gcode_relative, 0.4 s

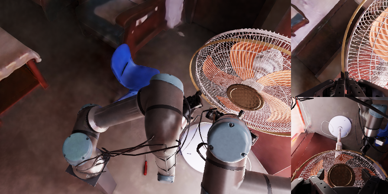R 238 -185 1074, 62 -15 -77, 22 97 -1, 88. L 495 -59 810, 98 -21 3, -17 -73 66, 3. Camera -142 -61 1676, 49 23 -84, 42 -91 0

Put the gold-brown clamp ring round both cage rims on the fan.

T2 G91 G1 X2.8 Y-0.8 Z0.4 A0.0 B0.0 C0.0 S0.4
